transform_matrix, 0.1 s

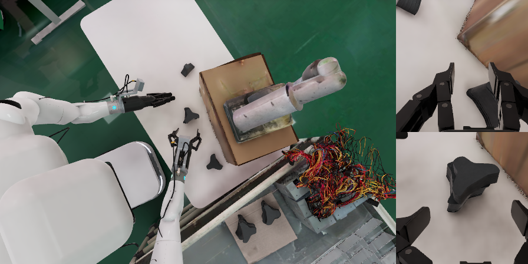R 390 84 87, 44 70 -57, 84 -54 -1, 89. L 378 265 80, 93 -13 -34, 17 -68 71, 40. Camera 390 -27 1220, 3 7 -100, 92 -40 0
right matrix: 0.310 0.842 0.441 0.390 0.475 -0.539 0.696 0.084 0.824 -0.006 -0.567 0.087; gripper: 0.089
left matrix: 0.325 0.168 0.931 0.378 0.718 -0.684 -0.128 0.265 0.615 0.710 -0.343 0.080; gripper: 0.040

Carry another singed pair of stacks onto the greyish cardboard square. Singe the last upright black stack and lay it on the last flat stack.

right matrix: 0.311 0.842 0.442 0.390 0.475 -0.540 0.695 0.084 0.823 -0.007 -0.567 0.087; gripper: 0.088
left matrix: 0.273 0.249 0.929 0.397 0.591 -0.805 0.042 0.292 0.759 0.538 -0.367 0.073; gripper: 0.048
